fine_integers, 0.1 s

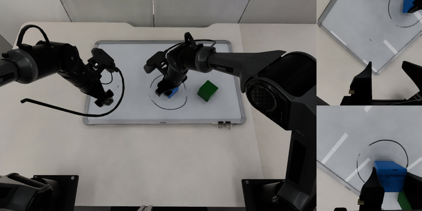R 351 -30 29, 8 9 -99, 72 -69 0, 48. L 287 191 111, 12 -12 -98, -70 -72 0, 80. Camera 16 7 645, 40 1 -92, 1 -100 0
35077,-2952,2882,-28427,-12099,-1696,4798,28714,19052,11086,28368,-11528,2459,7987

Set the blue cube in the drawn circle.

34902,-3144,1766,-28427,-12075,-1558,8020,28710,19030,11090,28366,-11539,2462,8028
